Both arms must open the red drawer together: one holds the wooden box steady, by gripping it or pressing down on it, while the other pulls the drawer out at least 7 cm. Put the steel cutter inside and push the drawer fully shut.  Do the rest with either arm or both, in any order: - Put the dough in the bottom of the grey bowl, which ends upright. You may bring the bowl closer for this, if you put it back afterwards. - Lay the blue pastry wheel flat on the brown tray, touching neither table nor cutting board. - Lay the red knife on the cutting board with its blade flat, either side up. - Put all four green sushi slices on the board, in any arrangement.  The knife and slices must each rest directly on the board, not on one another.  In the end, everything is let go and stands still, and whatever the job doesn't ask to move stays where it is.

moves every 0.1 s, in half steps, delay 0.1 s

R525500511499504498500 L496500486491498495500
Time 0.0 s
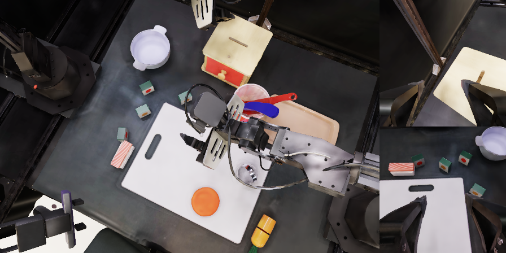C577 R494640284430563534543499590053 L523639361577559522491477597053

R552498522498510496500 L494500472482496489500
R573490534498514496500 L491494462476494482500
R581478542499518498500 L492484455473492480500
R578478541499518498500 L493478457476492481500
R578482539499518498500 L493480457476492481500
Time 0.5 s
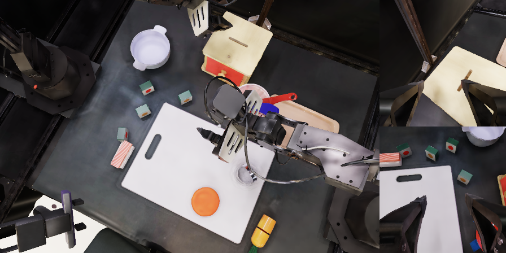C577 R507641289436567538551499586053 L521641354581557516485493599053

R579484538497518499500 L491480456476490481500
R579484536497518499500 L492480455476490481500
R577486543497520499500 L490480454476488481500
R576490549498520496500 L491482451474488481500
R571492549498520496500 L489482452476488482500
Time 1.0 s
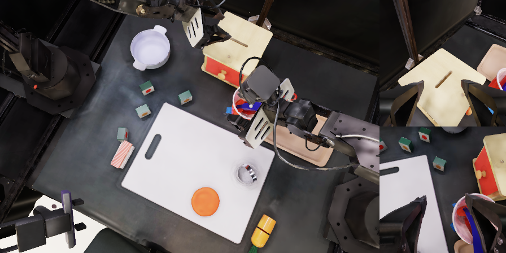C577 R523640297444570544562500579053 L519641344586550512478514597053

R563494559497522497500 L488484450476488482500
R555498567496522495500 L488484450475486483500
R550500569496522495500 L488486455475486485500
R534502579497520497500 L489490457477486489500
R524506584497518497500 L488496459480484490500
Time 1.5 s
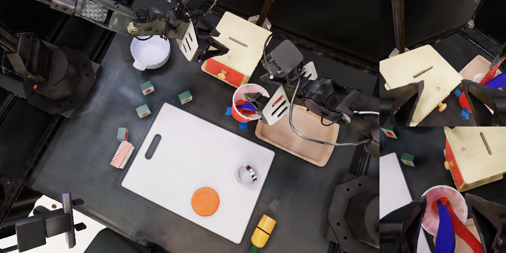C577 R535642310454574549573500568053 L517640334589544512471534590053

R518506586497516497500 L489498461481484491500
R510506588497514497500 L490504465481484493500
R505506591497514497500 L491512471480482496500
R503506587498514496500 L490518474484482499500
R504506589499512498500 L492532477484478503500
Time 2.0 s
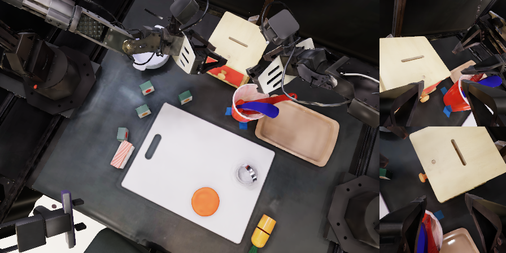C577 R537646327462578550580500560053 L515642326589542517462548579053

R503508591500512500500 L493538481485476507500
R505504591500512500500 L494540483487476506500
R505502586501510502500 L497544488488472508500
R503500578501510502500 L501544488489470510500
R502496561503508501500 L503536492491476509500
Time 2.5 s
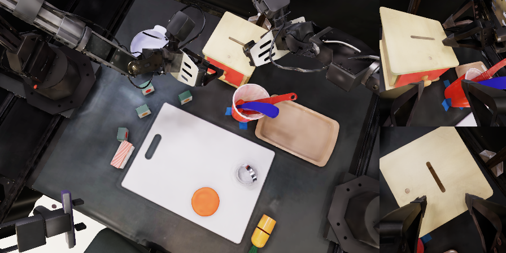C577 R537651343467580551584500555053 L513652323581550530444552565053

R502488537 L503532492492478506500
R501484522 L501530493494478505500
R502482514 L503526492494480507500
R501480513 L505520491495484504500
R503482512 L504512494497490503500
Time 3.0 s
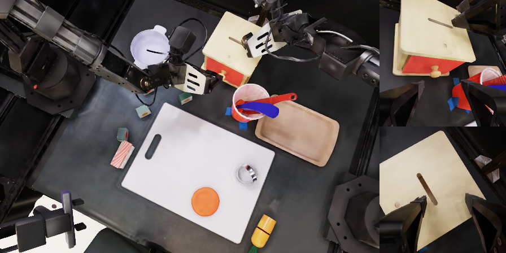C577 R537652347468580551584499554053 L513659322573556539432552552053

R503482512 L503510497499492503500
R503482512 L504508494499490503500
R503482512 L504510494497490503500
R503482512 L506510493497490503500
R502484510 L504510494496490502500
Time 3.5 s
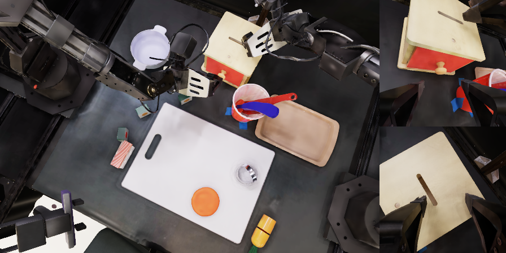C577 R537651347468580552585499553053 L512663322567560544426550545053

R501488506 L506502493
R501490502 L506498493
R501490502 L505494496
R501490502 L505494496
R501490502 L505494496
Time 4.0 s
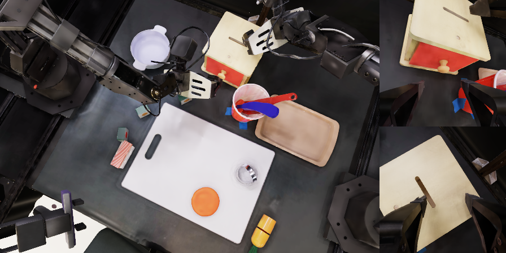C577 R537650348468579552585499553053 L512664322565560545424550543053

R501490502 L505494496
R501492502 L505494496
R498492501 L505494496
R500494500 L505494496
R498494501 L503496497
R498494501 L504498498
R498494501
R498494501
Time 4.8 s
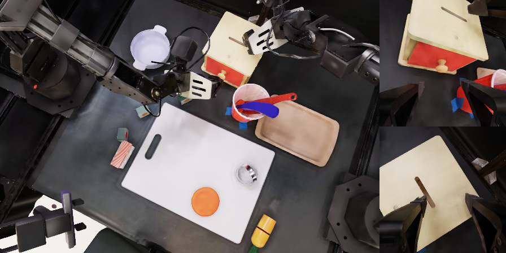C577 R537650348468579552585499553053 L513663321566560545425551543053

R498494501
R500494500
hold
R500494500
R500494500
R500494500
R500494500
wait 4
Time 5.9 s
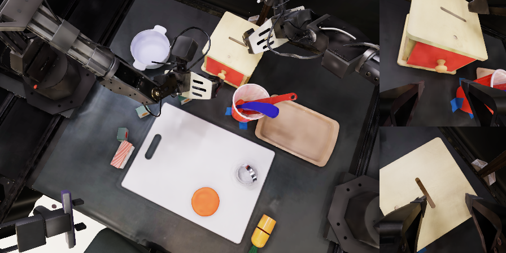C577 R537649348468578553585499553053 L513663321566560545425550543053

hold
R500508500
R500514500
R500516500
R501524497
R503532497
R505534496
R505536496
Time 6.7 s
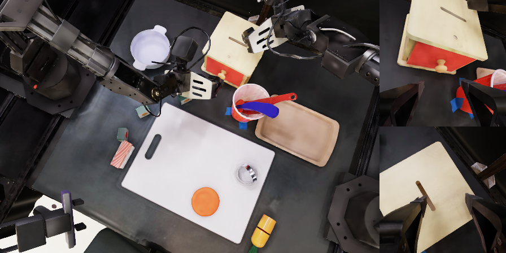C577 R537649349467577555585499553053 L513663321566560545425550543053

R504542494495500498500
R504546494494498496500
R504552494494498496500
R504550494494500496500
R504550494494500496500
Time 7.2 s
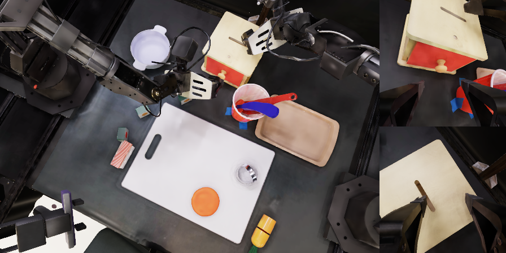C577 R537652349466577555585500553053 L513663321566560545425550543053

R506550493494500496500
R506552493494500496500
R506550493494500496500
R506550493494500496500
R506552493494500496500
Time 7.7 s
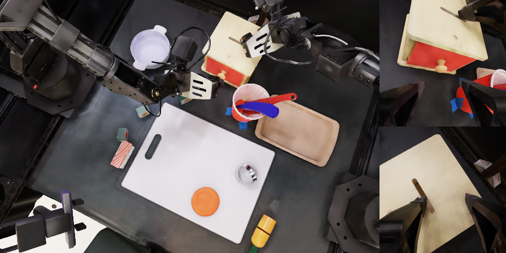C577 R536655349466576555585500553053 L513663321566560545425550543053

R505554491493500494500
R500500500500500500500
R500500500
R502504499
R500504500
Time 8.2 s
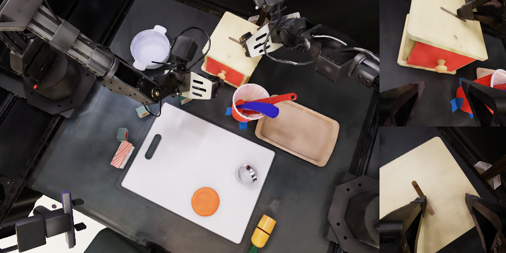C577 R536655350466576556585501552053 L513663321566560545425550543053

R500504500
R500508500 L510510511501500502493
R500512500 L520522519501500502493
R500512500 L528528527502500499495
R502512499 L531526534
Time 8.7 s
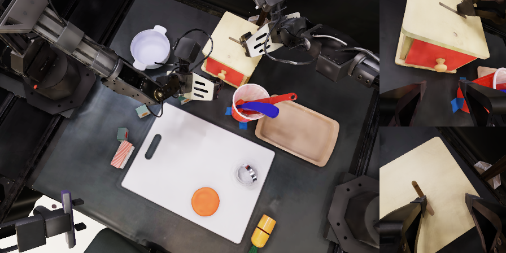C577 R536654350465576556585501552053 L515666322566560545425550544046

R502512499 L528522531
R502512499 L526518528
R502512499 L525518526
R502512499 L525516526
R502512499 L516510521
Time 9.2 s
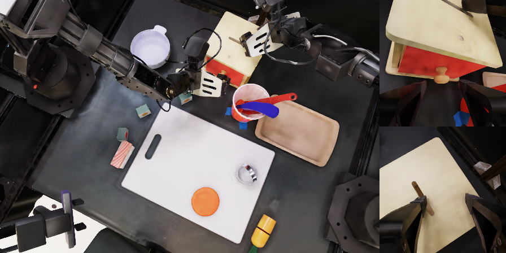C577 R536654350465575556585500552053 L521671326567560545425550544046

R501512497 L507504515
R502510499 L504498509500500500463
R499510498 L502496510500500500463
R501510497 L502496510500498500476
R499510498 L502496510500498500489
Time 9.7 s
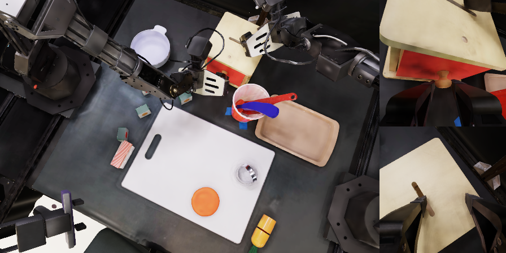C577 R536654350465575556585500552053 L521672327567560544425550544021

R499510498 L501496513500498500489
R499510498 L501496513500498500489
R501510497 L498492505500500500490
R501510497 L491488500502502499490
R499510498 L483488482
R499510498 L472488464
R499510498 L466486452
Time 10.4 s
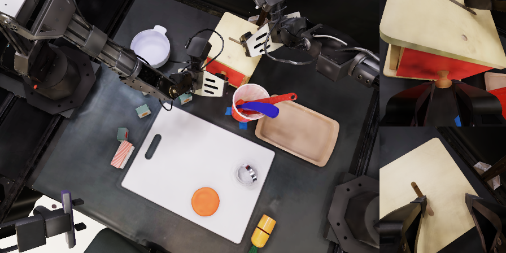C577 R536654350465575556585500552053 L520672324566560544425550544021

R499510498 L462488447
R499510498 L473488466
R499508498 L476486472
R499508498 L477488475
R499508498 L476488472
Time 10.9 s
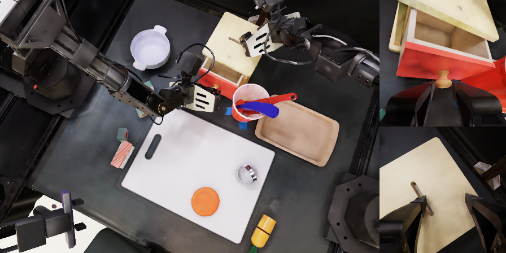C577 R536655350465575556585500552053 L514672315567560544426550545021

R499506498 L483488482
R502508499 L485488487
R502506499 L486486489
R499506498 L486486489
R499506498 L486488489
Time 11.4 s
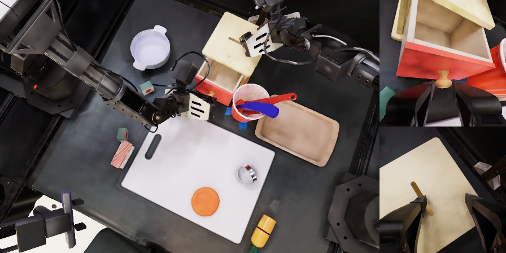C577 R536655350465575556585500552053 L512672310567560544426550545021

R501508497 L486488489
R499506498 L485488492
R499506498 L488488492
R499506498 L490488498
R502506499 L493488503
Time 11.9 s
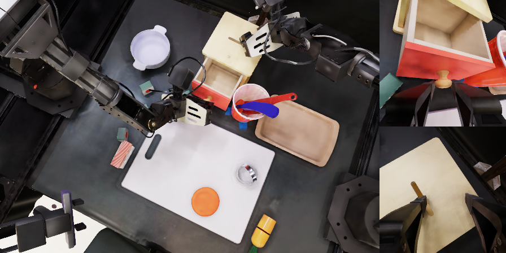C577 R536655350465575556585500552053 L510672307567560544426550545021

R502508499 L495488504
R499506498 L495488504
R501508497 L495488504
R501508497 L496488506
R499506498 L494488507
R499506498 L496488506
R501508497 L496488506
R501506497 L498488505
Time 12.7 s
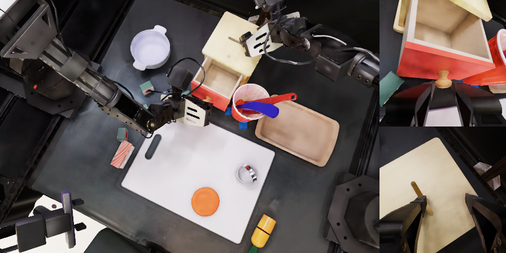C577 R536655350465575556585500552053 L510672307567560544426549545021

R503506497 L498488505
R501506497 L499488507
R501506497 L498488505
R501506497 L498488505
R501506497 L498488505
R501506497 L498488505
R501506497 L498488505
R501506497 L499488507
R501506497 L499488507
R501506497 L498488505
R501506497 L498488505
R502506499 L499488507
R501506497 L501488506
R501506497 L501492506
R501508497 L503492503
R503508497 L503494503
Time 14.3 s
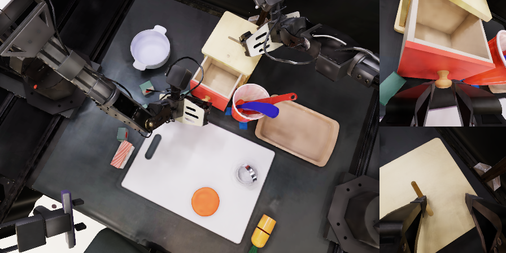C577 R536654350465575556585500552053 L509672307567560544426549545021

R498480490497500499487 L503494503499500498516
R495452485497500499487 L503494503499500498516
R481452460494498501491 L497490497499500498512
R469452442495498503500 L489492494
R453454427494498505500 L484490490
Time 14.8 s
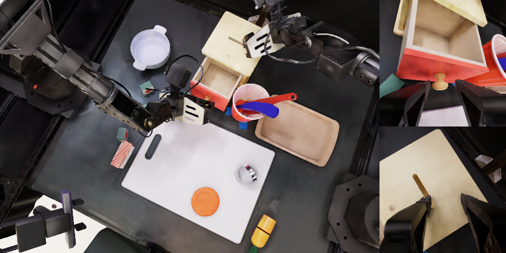C577 R536653345467579551586502551040 L509669308567559544426551544035

R462464443495496504500 L486498489
R469470442495496503500 L486496484
R470474435495498503500 L484496485
R464472422493498503500 L483492482
R467474438 L487496486
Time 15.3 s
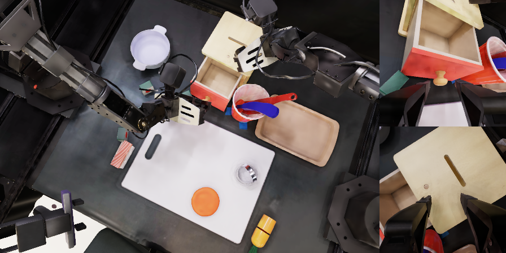C577 R529652331467583544585506552040 L506666306567559544426551544035

R475474437496498502500 L488494488
R481476430494500501500 L486492489
R477474418492498502500 L484490485
R479476437 L487494486
R486478436496498500500 L491502491502502504470
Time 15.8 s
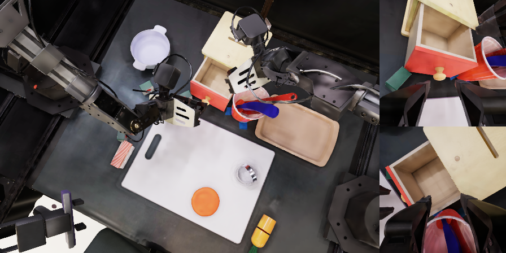C577 R524651317468587538585509553040 L503663304568559544426552544035

R493480428495500498500 L496506495502502504470
R490480412493498499500 L497508495501502502482
R489480434 L500508496
R495480436497496499500 L499508494
R500484429495498498500 L499508494
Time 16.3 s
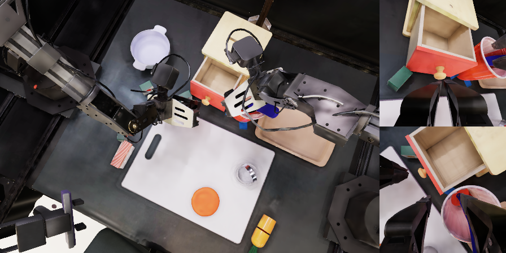C577 R523651303470590532585509552040 L503663304567559545426551544002

R500484414494498496500 L499508494
R496484434 L499508494
R503488435497498497500 L499508494
R512492431496498495500 L502508495
R514494416495498494500 L501508497
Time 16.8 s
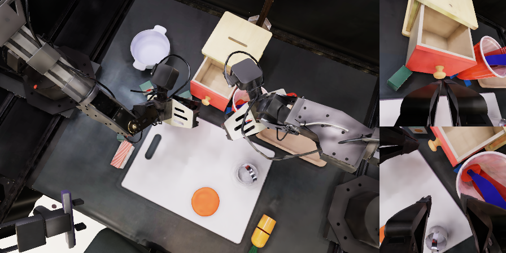C577 R524651288475593527585508551040 L503663304568559544426551544002

R508492437 L501506497
R515496438497498495500 L499508498
R524500434497498493500 L499508498
R527502421496498491500 L499508498
R517500441497498495500 L498508501
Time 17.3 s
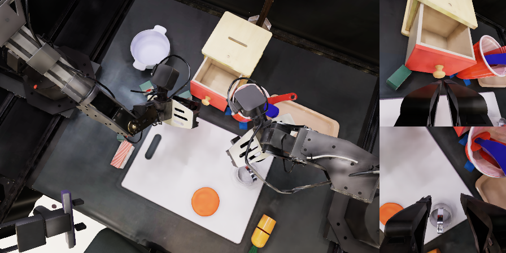C577 R529652273481595523586505551040 L503663303568559544426551544002

R519500445497496495500 L498508501
R522502448499496494500 L498508501
R523502445499496494500 L500506500
R519502451500496496500 L500506500
R515500462500498496500 L500506500
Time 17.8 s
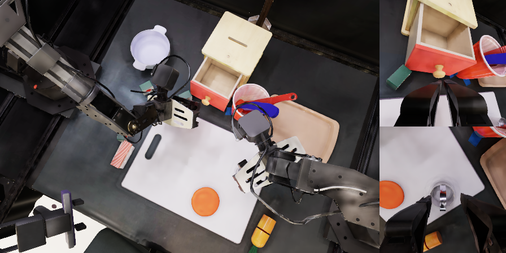C577 R533654262486597521585501553040 L503663303568559544426551544002

R509500476 L500506500
R507506486 L498506501
R505510491 L498504501
R501512493
R500514491
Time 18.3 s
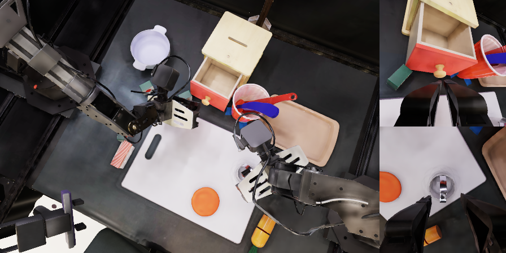C577 R534656260488597520585500553040 L503663303567559544426551544002

R501514493
R503516492502496499500
R501516493
R501512493
R500508496
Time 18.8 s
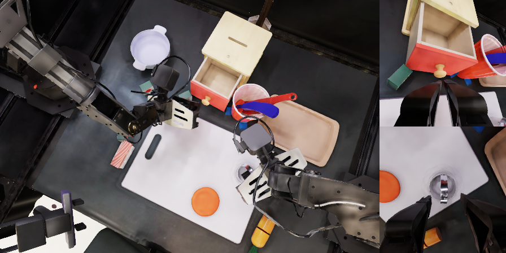C577 R535658259487597521584500554040 L503664303567559544426551544002

R500506496
R500504496
R502504495
R502504495
R500504496
R501504497
R501504497
R500504496
R500504496
R500504496
R501504497
R501504497
R500502496
R500502496
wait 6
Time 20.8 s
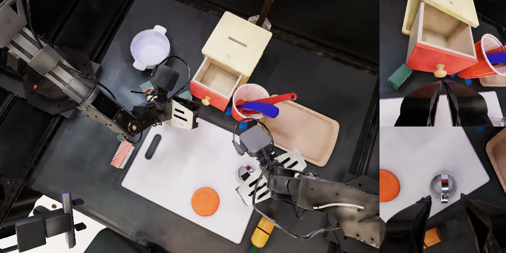C577 R535659258487597521584499554040 L503664303567559544426551545002

hold
R500514500500502500500
R500526500
R500532500500504500500
R500528500
R499524498
R500512500
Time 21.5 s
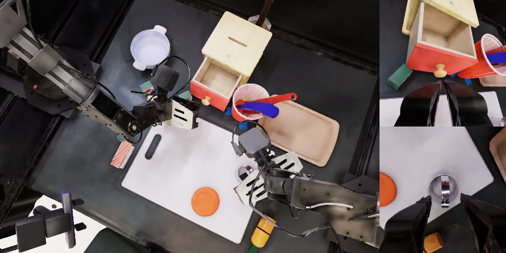C577 R535664258488597521585499552040 L503664303567559544426551545002

R500512500
R500514500500502500500
R500516500
R500516500
R500512500
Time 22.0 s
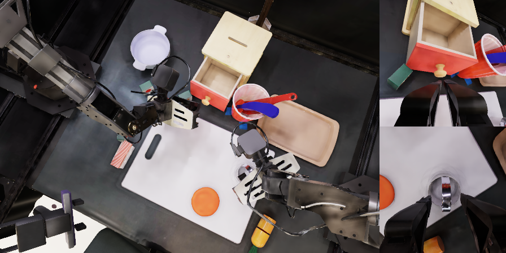C577 R535667258488597521586499552040 L503664303567559544426551545002

R500506500
hold
R500500500500502500466
R500500500500502500466
R501500502500502500479
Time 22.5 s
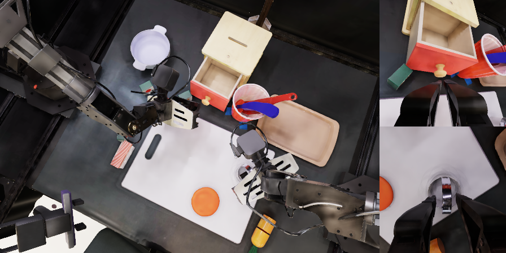C577 R535668258488597521586499551011 L503664303567559544426551545002

R501500502500500500495
R500500500500500500495
R501500502500500500495
R500500500
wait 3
R501472502
R499444503
R489410525501496506490
R475386547502490514490
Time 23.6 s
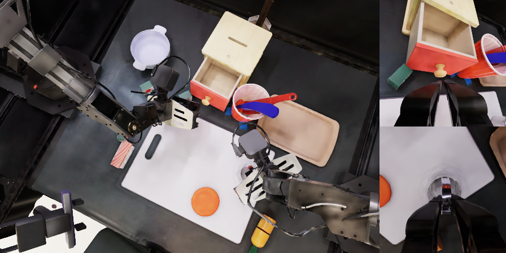C577 R535663258490597521585498553011 L503664303567559544426551545002

R473380565505490515490
R474378572506490517490
R471380575507486515490
R469382581509484514490
R470406582506486508490
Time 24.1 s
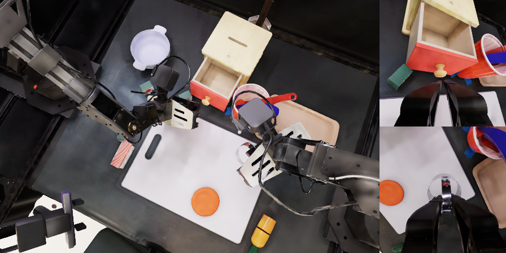C577 R530641272480595522577501563011 L503664303567559544426551545002

R470430582503490505490
R473452579501492502490
R474466581500490500490
R473474583499490498490
R473480583499490498490
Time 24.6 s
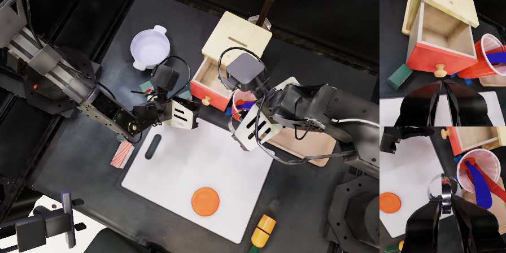C577 R524633290480596520570499571011 L503664303567559544426551545002

R473486585499490498490
R472490586497488499490
R473492585498488501490
R475494584498486501490
R476496577499486503490
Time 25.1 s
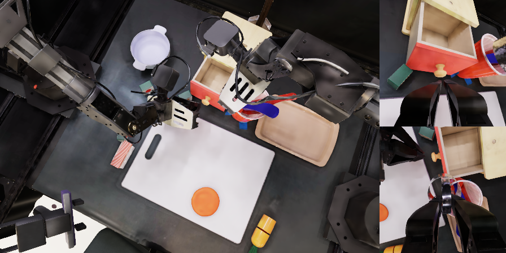C577 R519635305482597516562499578011 L503664303567560544426551545002

R480494567501488502490
R484492556502490504490
R489488538502494504490
R491484533501496506490
R492484530501496506490
